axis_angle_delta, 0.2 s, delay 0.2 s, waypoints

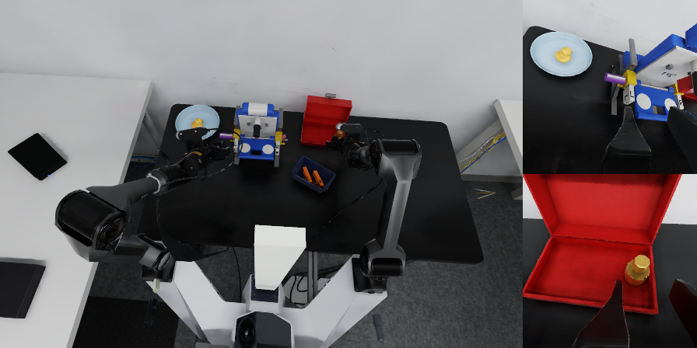R 507 -283 63, 81 2 -59, 1 -100 -1, 49. L 339 167 224, 76 -23 -61, -1 -94 33, 42. Camera -150 14 988, 46 1 -89, 5 -100 2

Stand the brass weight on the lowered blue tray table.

right position: 0.8 -0.3 0.7; rotation: -0.36 -0.93 0.04 2.2; gripper: 5.0
left position: -1.3 0.1 1.1; rotation: 0.71 -0.60 -0.38 12.5; gripper: 4.3
